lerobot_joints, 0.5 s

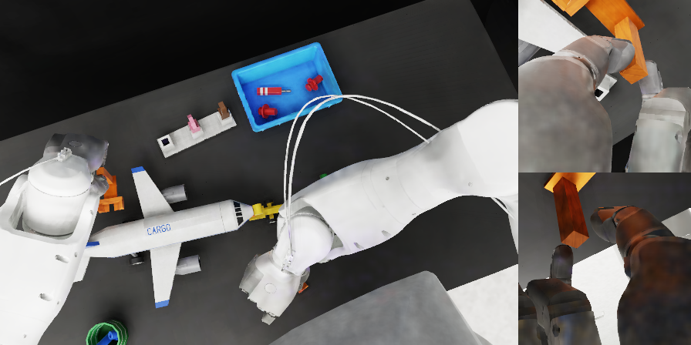R joints 99 -10 -48 96 -125 -19 25, 203 38 57, -13 -3 -99, 31 -95 -1, 26, tips -42 -82 195, -38 -115 195, -19 -80 96, 0 -82 92, 20 -87 81. L joints 77 -52 6 82 -117 35 -4, 521 264 132, -10 15 -98, 99 -7 -12, 9, tips -38 92 190, -38 109 193, -17 78 100, 1 80 93, 21 83 84. Camera 256 60 998, 19 -7 -98, -35 -94 0
{"right_j1.pos": 99.3, "right_j2.pos": -10.2, "right_j3.pos": -48.4, "right_j4.pos": 96.1, "right_j5.pos": -124.7, "right_j6.pos": -19.0, "right_j7.pos": 25.0, "right_grip.pos": 27, "right_thumb_x.pos": -41.9, "right_thumb_y.pos": -81.8, "right_thumb_z.pos": 194.9, "right_index_x.pos": -38.4, "right_index_y.pos": -114.6, "right_index_z.pos": 194.7, "right_middle_x.pos": -19.2, "right_middle_y.pos": -79.8, "right_middle_z.pos": 96.3, "right_ring_x.pos": 0.2, "right_ring_y.pos": -82.1, "right_ring_z.pos": 92.4, "right_little_x.pos": 20.0, "right_little_y.pos": -87.4, "right_little_z.pos": 80.9, "left_j1.pos": 76.6, "left_j2.pos": -51.8, "left_j3.pos": 6.3, "left_j4.pos": 81.5, "left_j5.pos": -116.7, "left_j6.pos": 35.0, "left_j7.pos": -4.1, "left_grip.pos": 9, "left_thumb_x.pos": -37.7, "left_thumb_y.pos": 92.1, "left_thumb_z.pos": 189.9, "left_index_x.pos": -37.9, "left_index_y.pos": 109.1, "left_index_z.pos": 193.1, "left_middle_x.pos": -16.8, "left_middle_y.pos": 78.5, "left_middle_z.pos": 100.1, "left_ring_x.pos": 1.1, "left_ring_y.pos": 79.7, "left_ring_z.pos": 92.8, "left_little_x.pos": 20.9, "left_little_y.pos": 82.5, "left_little_z.pos": 84.4}

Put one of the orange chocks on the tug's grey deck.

{"right_j1.pos": 99.1, "right_j2.pos": -8.4, "right_j3.pos": -50.2, "right_j4.pos": 94.5, "right_j5.pos": -124.1, "right_j6.pos": -20.7, "right_j7.pos": 24.0, "right_grip.pos": 27, "right_thumb_x.pos": -41.9, "right_thumb_y.pos": -81.8, "right_thumb_z.pos": 194.9, "right_index_x.pos": -38.4, "right_index_y.pos": -114.6, "right_index_z.pos": 194.7, "right_middle_x.pos": -19.2, "right_middle_y.pos": -79.8, "right_middle_z.pos": 96.3, "right_ring_x.pos": 0.2, "right_ring_y.pos": -82.1, "right_ring_z.pos": 92.4, "right_little_x.pos": 20.0, "right_little_y.pos": -87.5, "right_little_z.pos": 80.8, "left_j1.pos": 76.6, "left_j2.pos": -51.8, "left_j3.pos": 6.3, "left_j4.pos": 81.5, "left_j5.pos": -116.7, "left_j6.pos": 35.0, "left_j7.pos": -4.1, "left_grip.pos": 0, "left_thumb_x.pos": -38.0, "left_thumb_y.pos": 91.6, "left_thumb_z.pos": 190.3, "left_index_x.pos": -38.0, "left_index_y.pos": 109.4, "left_index_z.pos": 193.2, "left_middle_x.pos": -16.7, "left_middle_y.pos": 78.4, "left_middle_z.pos": 100.2, "left_ring_x.pos": 1.1, "left_ring_y.pos": 79.7, "left_ring_z.pos": 92.8, "left_little_x.pos": 20.8, "left_little_y.pos": 82.5, "left_little_z.pos": 84.4}
